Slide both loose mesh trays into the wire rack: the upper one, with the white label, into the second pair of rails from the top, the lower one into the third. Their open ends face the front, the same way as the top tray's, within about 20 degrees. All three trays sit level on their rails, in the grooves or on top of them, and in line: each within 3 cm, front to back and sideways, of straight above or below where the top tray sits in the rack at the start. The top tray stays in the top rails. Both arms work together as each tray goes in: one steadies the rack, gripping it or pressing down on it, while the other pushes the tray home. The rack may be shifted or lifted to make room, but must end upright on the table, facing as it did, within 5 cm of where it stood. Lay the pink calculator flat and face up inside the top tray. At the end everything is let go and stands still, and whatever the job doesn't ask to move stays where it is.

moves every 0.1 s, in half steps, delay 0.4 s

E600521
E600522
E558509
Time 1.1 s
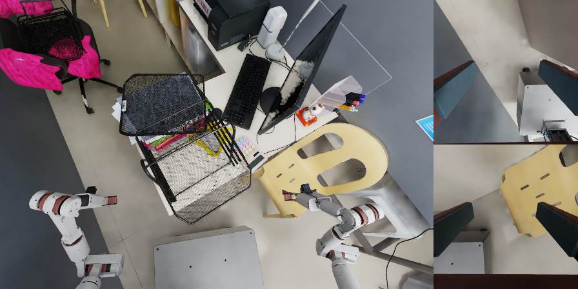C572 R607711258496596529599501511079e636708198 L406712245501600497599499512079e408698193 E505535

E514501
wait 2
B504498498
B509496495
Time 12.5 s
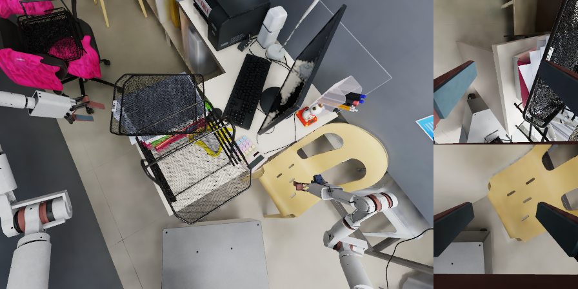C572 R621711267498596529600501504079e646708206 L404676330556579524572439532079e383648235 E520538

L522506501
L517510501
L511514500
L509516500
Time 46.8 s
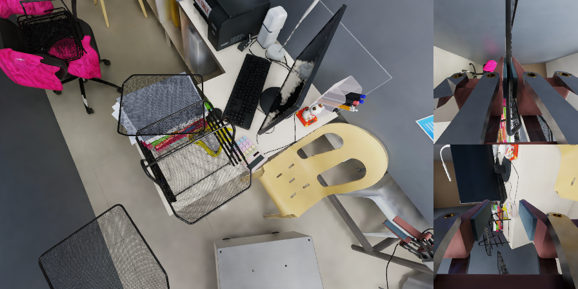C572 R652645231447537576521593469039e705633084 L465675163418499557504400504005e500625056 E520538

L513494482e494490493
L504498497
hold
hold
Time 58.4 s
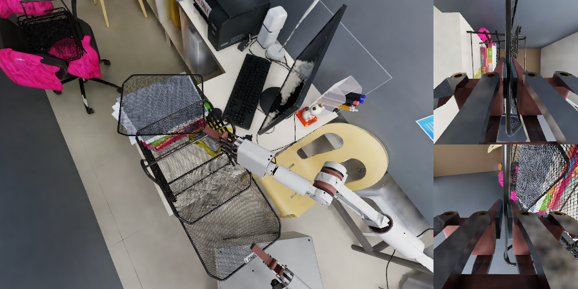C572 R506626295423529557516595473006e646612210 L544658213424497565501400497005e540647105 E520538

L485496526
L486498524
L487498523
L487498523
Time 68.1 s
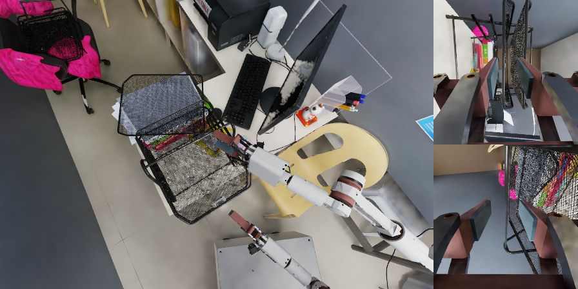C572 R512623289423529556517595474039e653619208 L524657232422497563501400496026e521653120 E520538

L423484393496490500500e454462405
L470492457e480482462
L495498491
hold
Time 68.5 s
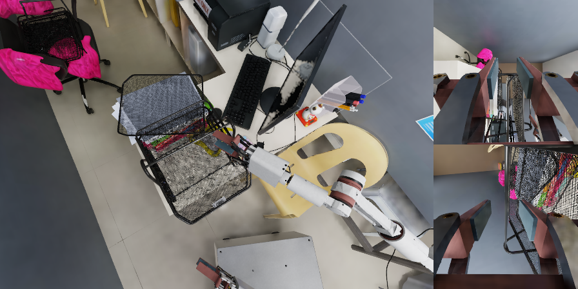C572 R512623289423529556517595474039e653619208 L496657194414500550500400500026e509649094 E520538

hold
hold
L495500506e502500501
L482504520501500503500e504500502
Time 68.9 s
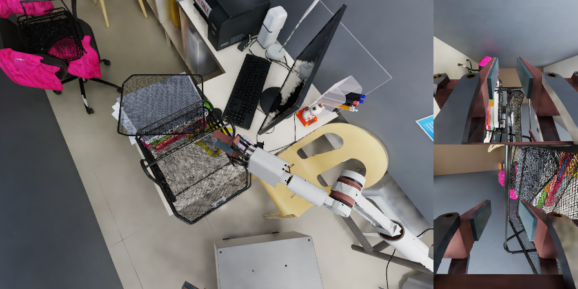C572 R512623289423529556517595474039e653619208 L492657188413500549501400501026e505646085 E520538

L463508540e507500503
L443510555500502504500e510500502
L424514561e513500502
L406516562500500504500e516500503
L390518559e520500505
L378520548e521498503
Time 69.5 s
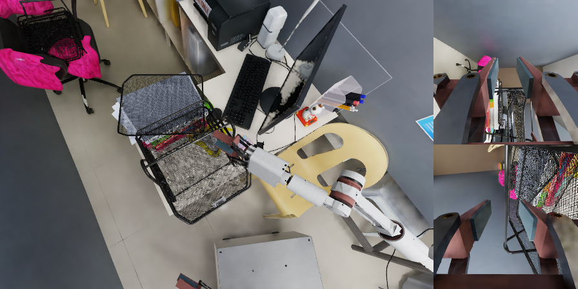C572 R512623289423529556517595474039e653619208 L487658194413498550502400500026e506646085 E520538

L373518535e523498502
L371516521e523498502
L373514506499498497500e524496500
L382512493e522496500
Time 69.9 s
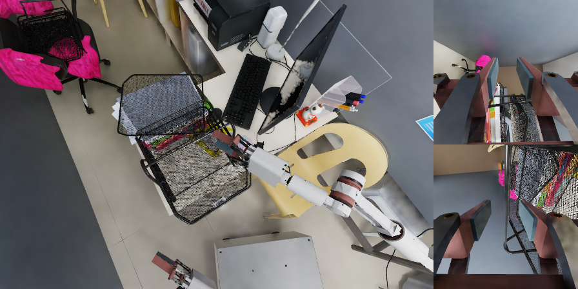C572 R512623289423529556517595474039e653619208 L464663209414497551504400501026e510646086 E520538

L398508482502498496500e521496501
L416506480e519496502
L440504482499498497500e514498502
L464502487e508498502
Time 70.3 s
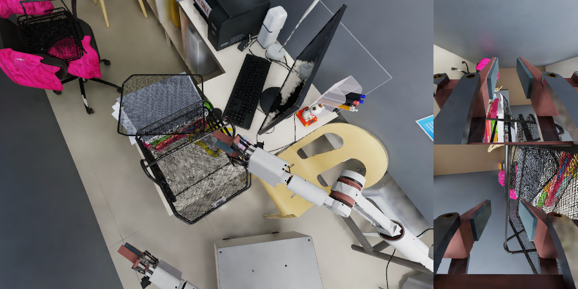C572 R512623289423529556517595474039e653619208 L441666212414498551503400501026e514646086 E520538

L487500494e504500502
hold
hold
hold
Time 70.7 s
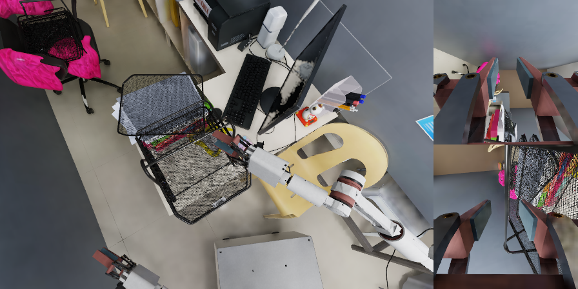C572 R512623289423529556517595474039e653619208 L425668209414500551500400501026e517645086 E520538

hold
L498498508e499502506
L493494528502504501500e497506516
L489490555503510504500e493512530
L484486576501516507500e490516544
L480482597501520507500e486520558
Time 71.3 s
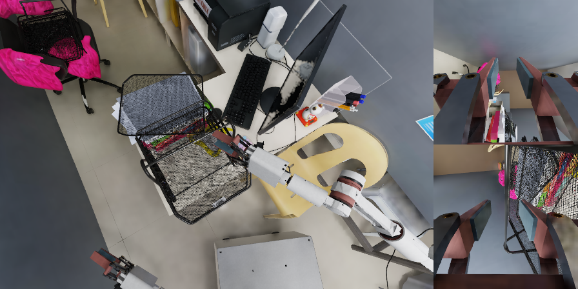C572 R512623289423529556517595474039e653619208 L424668209414500551500400501026e517646088 E520538

L474478610499522506500e482522571
L471474621498524508500e480522584
L469470625499524506500e478520593
L468470629500524504500e476516602
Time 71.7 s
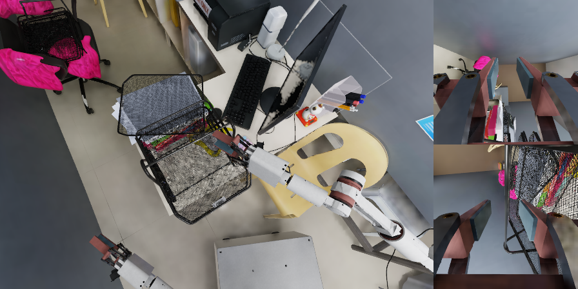C572 R512623289423529556517595474039e653619208 L422666225420497560504400500026e516649096 E520538

L465468625498524504500e475510608
L468468620496524503500e477504609
L469464612497524501500e477498609
L471466603499524497500e477492609
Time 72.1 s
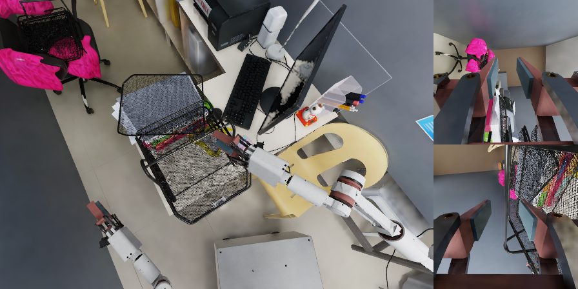C572 R512623289423529556517595474039e653619208 L417661251434495575508400500026e512652114 E520538

L473466594500522496500e468486600
L480468584500520496500e473482594
L485466573501518494500e480478588
L492468563499518493500e483476578
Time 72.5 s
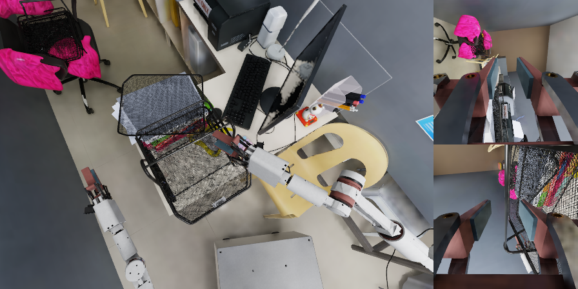C572 R512623289423529556517595474039e653619208 L412656273447497585509400501026e508653134 E520538

L496470551502516492500e485476568
L499474539503514495500e488478554
L498480528502510496500e490484540
L497486516e496490522
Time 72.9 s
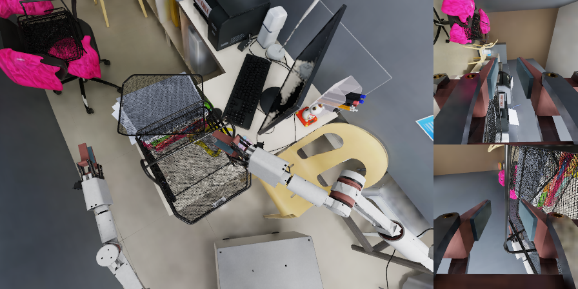C572 R512623289423529556517595474039e653619208 L410650292463500593504400502026e503649154 E520538

L499494506e500496509
hold
hold
hold
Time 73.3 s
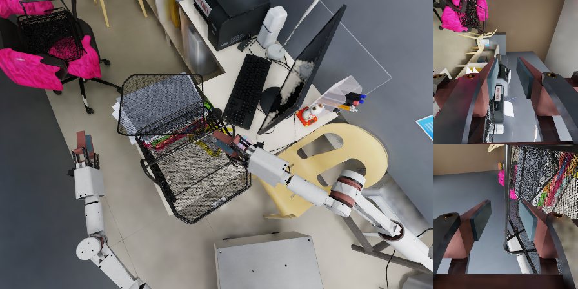C572 R512623289423529556517595474039e653619208 L409646298470500595501400500026e501645163 E520538

hold
R504498495e504504497
R521500488497498501500e515520487
R544500481e532540475
R571500476498498504500e548558461
R595498472499498506500e562570445
R619500473500502504500e570574432
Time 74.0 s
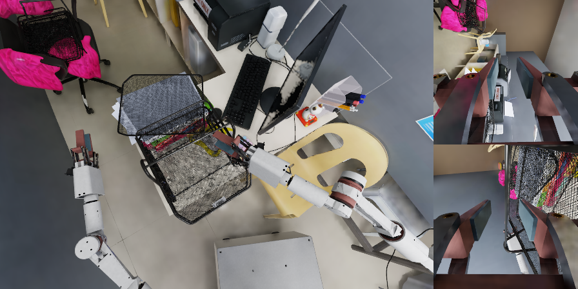C572 R513623288422529556517595474039e655621207 L409646298470500595501400500026e501645164 E520538

R640500471504504502500e575574421
R652500470507504499500e577568413
R652504468509504495500e575558412
R642504466511504492500e569546415
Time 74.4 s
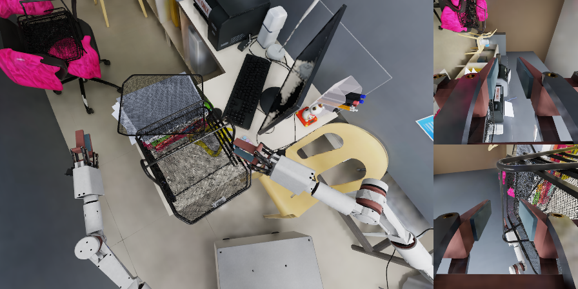C572 R529622282421528554515595474039e664633198 L409646298470500595501400500026e501645164 E520538

R624502468511504492500e560534425
R595502472508504493500e546522440
R558502481504502495500e529512463
R521502492e511504485
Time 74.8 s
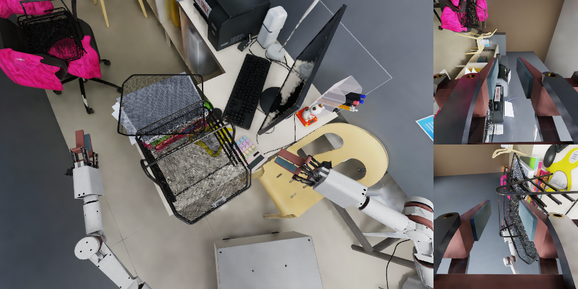C572 R563622275423526558518596480039e681646180 L409646298470500595501400500026e501645164 E520538

hold
hold
hold
hold
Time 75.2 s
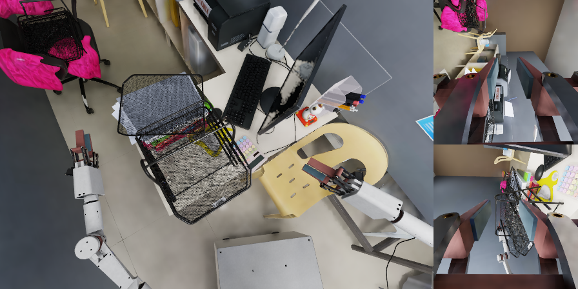C572 R576622271425526560520597484039e688650171 L409646298470500595501400500026e501645164 E520538

R497502501e496500498
R487512505499500502500e495500497
R471530510499502506500e495500496
R458546513498502508500e494500495
R449566514497500507500e490500493
R448578517497502507500e489500495
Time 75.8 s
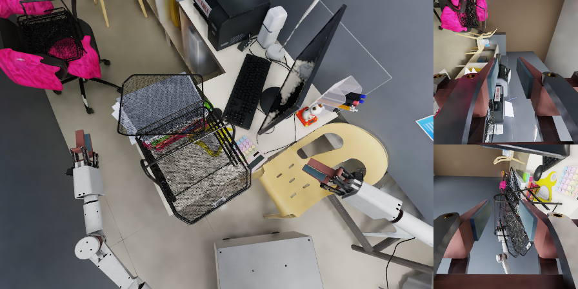C572 R576623272425526561520597484039e688651170 L409646298470500595501400500026e501645164 E520538

R447594513496506509500e488502492
R451606510498506508500e489502490
R458618504499508506500e487502490
R469624501500510504500e487502490
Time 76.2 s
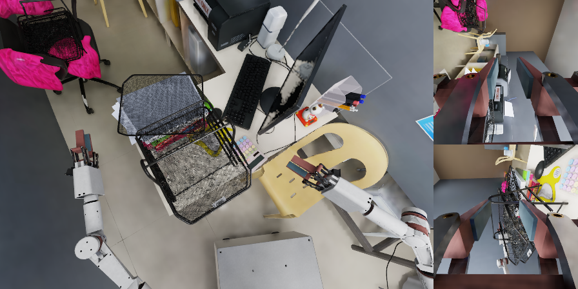C572 R567633275424522562514597483039e687651169 L409646298470500595501400500026e501645164 E520538

R480628495503510504500e487502490
R494626490504512502500e487500490
R505622485504512497500e487500490
R513606482506512496500e487500490
